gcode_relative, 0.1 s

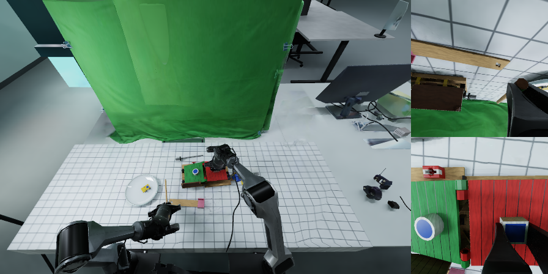R 423 -81 72, 16 9 -98, 14 -99 -6, 30. L 224 166 60, 64 12 -76, -23 97 -4, 12. Camera -58 -43 899, 65 2 -76, 2 -100 -1

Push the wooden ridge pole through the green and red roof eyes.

T1 G91 G1 X0.0 Y0.0 Z0.0 A0.0 B0.0 C0.0 S0.0
T2 G91 G1 X0.4 Y-15.3 Z8.4 A-0.7 B-0.4 C-0.3 S0.0
